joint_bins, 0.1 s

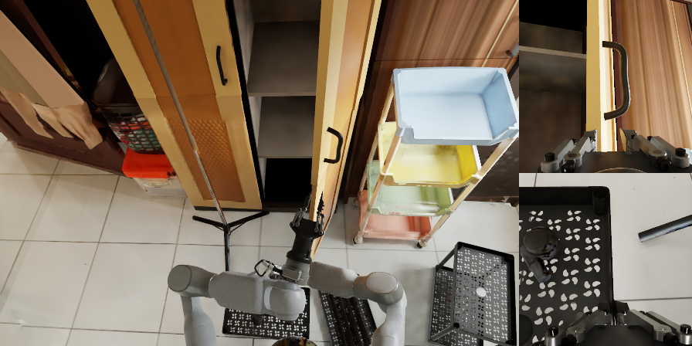R joints 15 77 -82 72 58 -26 -22, 462 151 207, 2 53 -85, 100 -3 0, 4. L joints -25 -67 31 -125 -75 22 -76, 498 -49 984, 87 -25 42, -29 -96 1, 26. Camera -6 -2 1839, 55 11 -83, 7 -99 -9

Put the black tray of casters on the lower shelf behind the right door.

128 128 128 128 128 128 128 0 143 151 131 121 141 109 150 70
